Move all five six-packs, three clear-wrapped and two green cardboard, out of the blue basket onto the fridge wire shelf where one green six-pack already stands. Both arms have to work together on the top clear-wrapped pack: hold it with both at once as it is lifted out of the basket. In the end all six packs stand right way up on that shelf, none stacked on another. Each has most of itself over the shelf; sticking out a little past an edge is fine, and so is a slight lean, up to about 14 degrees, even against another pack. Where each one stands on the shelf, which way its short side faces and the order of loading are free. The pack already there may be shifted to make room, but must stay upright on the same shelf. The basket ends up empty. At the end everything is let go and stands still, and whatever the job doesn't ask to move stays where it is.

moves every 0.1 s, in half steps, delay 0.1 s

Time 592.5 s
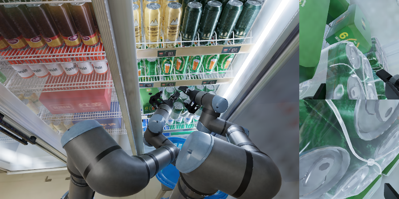C553 R554692412463557573429432518088 L537689400535541584558420514088

R489502500 L508494499
R489502500 L508492499
R489500500 L508492499
R489500500 L508492499
R489500500 L508492499
R489500500 L508492499
R489500500 L508490499
R489500500 L508490499
R489500500 L508490499
R489500500 L508490499
R489500500 L508490499
R489500500 L508490499
R489500500 L508490499
R489500500 L508492499
R492500501 L506494498
R492502501 L506494498
R492502501 L506496498
R492502501 L506496498
R492500501 L506498498
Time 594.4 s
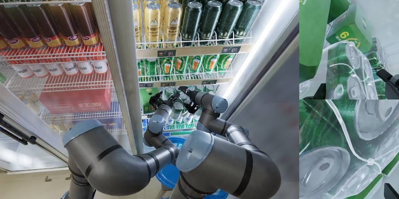C553 R554693412463557573429432518088 L537690400535541584558420514088

R492500501 L506498498
R492500501 L506500498
R492500501 L506502498
R492502501 L506502498
R492502501 L506502498
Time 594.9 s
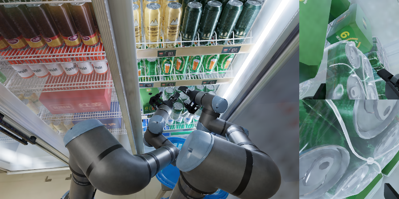C553 R554693412463557573429432517088 L537691400535540584558420514088

R492502501 L506500498
R491502499 L506498498
R491502499 L506496498
R491502499 L506496498
R493502498 L506494498
R493502498 L506494498
R493502498 L506494498
R493502498 L506494498
R494502500 L504494499
R496502500 L503494497
R499502503 L500494494501500497500
R504502505 L497494493
R508498505500500500500 L493492481500500496500
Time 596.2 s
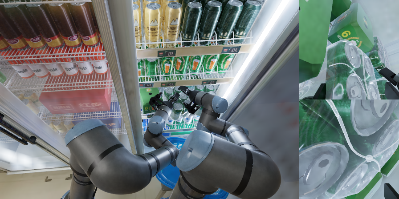C553 R554693412463557573429432517088 L537692400536540584558420514088

R514494508501502497500 L490490472
R513494506 L490492474
R516494498 L486492469499498496500
R517492489 L485492465
R516492486 L486492467498498494500
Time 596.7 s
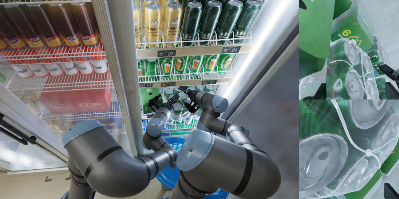C553 R555692412463557573428432517088 L536691396536540584557419514087

R516492475502498499500 L486492467
R516494468 L486492469
R516494464501496497500 L488492473499498496500
R515492460504494494500 L487492477
R514488456505492490500 L489492481
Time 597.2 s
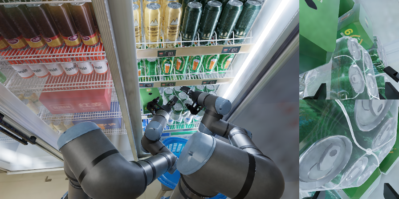C553 R557691409463557574428433515087 L535691392536540584555418515087

R514486456506492487500 L489492483
R514484456507490485465 L491494486499498498500
R514484456506490483465 L491494486
R512482457506490483465 L491494488
R511484455508490482490 L491494488
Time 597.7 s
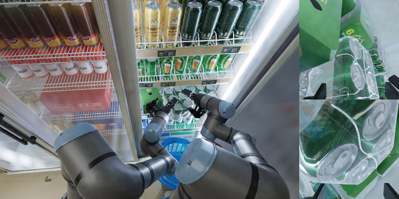C553 R558688402463557574423437510083 L533690389536540584554418516087

R511486455508490482475 L491494488499500498500
R511490455508490482489 L492494490
R511496455508490482500 L492494490
R511502455508490482500 L495494491499500496500
R511504455508490482500 L495494491
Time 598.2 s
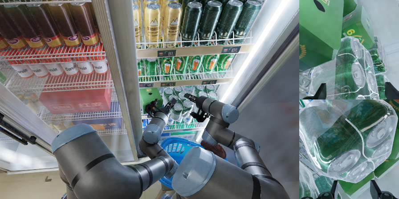C553 R560686396465557574417444503052 L532690388536540584554417517087

R511508455508488480500 L495494491
R512510453509488479500 L493494492
R512510453508488480500 L493494494
R510512453508488480500 L493494494
R510514453509490479500 L493494494
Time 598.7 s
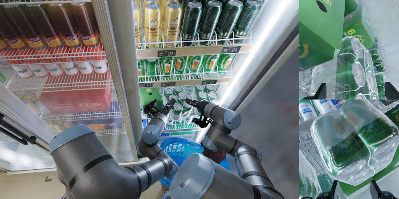C553 R561687389466557575412453496052 L532690387536541584553417517087

R509516454509490479500 L493494494
R508514465507492485500 L493494494
R505518468506492483500 L493494494
R501522470506490483500 L494494496501500497500
R499528468506490483500 L494494496
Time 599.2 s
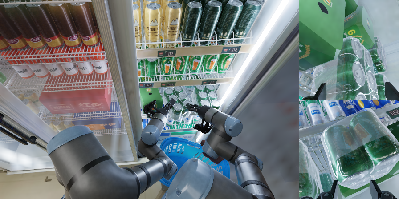C553 R562689383468557575408462489052 L531689386536541584553417517087

R498532467508490480500 L494494496
R498528473507492485500 L494494496
R497530475507492485500 L494496496
R497532475507492485500 L494496496
R495536474506490483500 L494496496
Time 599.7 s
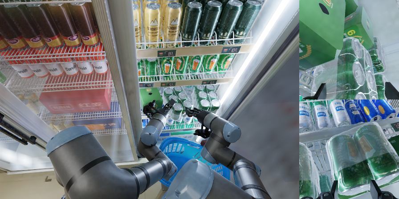C553 R561693378469557576406471483052 L530689385537540584552416517087

R495540474506490483500 L494494496499500498500
R495540474506490483500 L492494496
R494542477506490483500 L492494496
R492542479506492483500 L492496496
R491540482506492483500 L490496497
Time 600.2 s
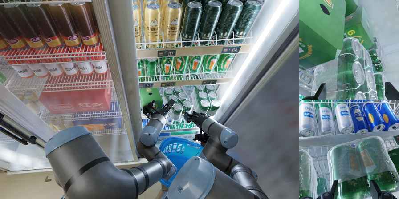C553 R560699375470557576405480477052 L530688385537540584552416517087

R490538485505492485500 L492496496
R491536486505494485500 L493496498501500497500
R491532488504494488500 L493496498
R490528491503494490500 L493496498
R491526493503496490500 L493496498
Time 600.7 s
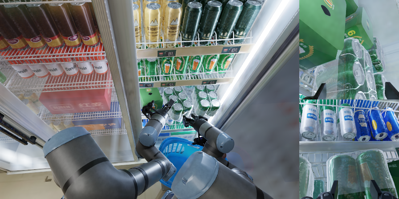C553 R558704372472557577404488473052 L529688384537540584551416517087

R492524495502496493500 L493498498
R492524496502496493500 L496498500
R494522496502496493500 L496496500
R495520498502496493500 L496498500
R495518498502496495500 L497498499
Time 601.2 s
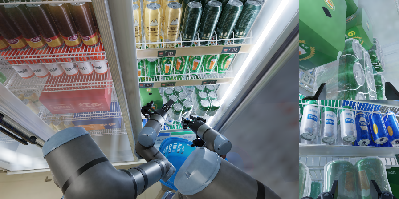C553 R557707371472557577405493471052 L528688384537539584551415517087

R495516498
R495516498500498496500 L497498499
R495514498
R497512499500498496500
R497512499
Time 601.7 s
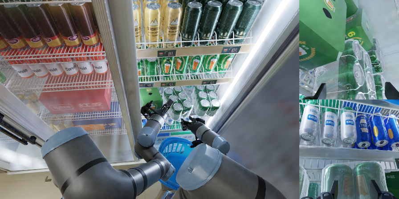C553 R556709371472557577405495470052 L528688384537539584550415517087

R497512499
R497512499
R497510499501498497500
R497510499
R497510499
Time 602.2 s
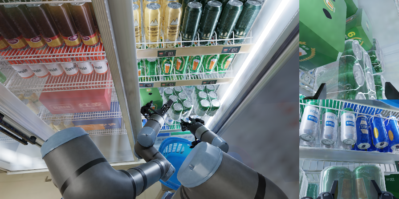C553 R556710371473557577405497469052 L528688384537539584551415517087

R497510499501498497500 L499500498
R497510499
R497510499501498497500
R497510499
R499508498
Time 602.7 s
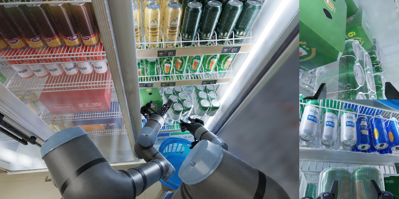C553 R555712371473557577405498468052 L528688384537539584551415517087

R500506500
R500506500
R500504500
hold
hold
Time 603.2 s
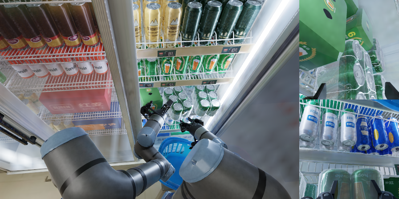C553 R555712371473557578405499468052 L528688384537539584551415517087

R500502506499500498500 L496500500
R500500513 L491500499500502500500
R496500525 L488500496
R492498535 L485498495
R488496536 L485498495
R486496537 L485498495502502499500
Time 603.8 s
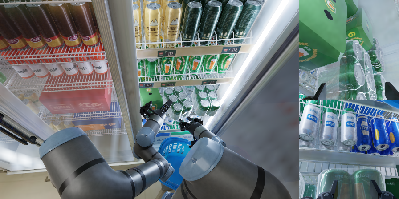C553 R554713373473557577405499467052 L527687383538539584551415517087

R487496535 L487498494
R487496533 L488498496
R486496531499506498500 L490498495
R484496532499512498500 L490498495
R479494536499522498500 L490496495500502500500
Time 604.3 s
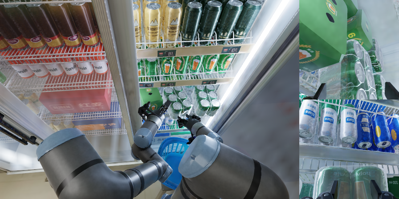C553 R552713378474558577405499468053 L525687382539538584550415516087

R475494537502530499500 L492496495
R474492539502538499500 L492496496
R472492540502542499500 L492496496501502502500
R478492544503536501500 L492498496
R484492549503530501500 L490498497
